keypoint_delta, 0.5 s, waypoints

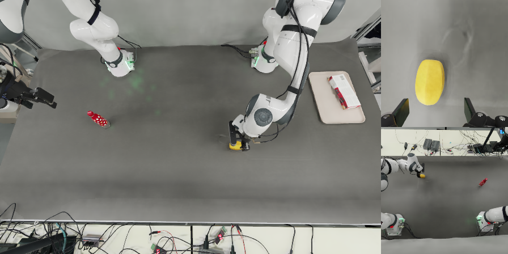R 247 963 257, -1 100 0, -5 0 100, 78. Camera 1043, -4 94 34, 100 4 0

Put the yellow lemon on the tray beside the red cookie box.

R481514487494500495507500504
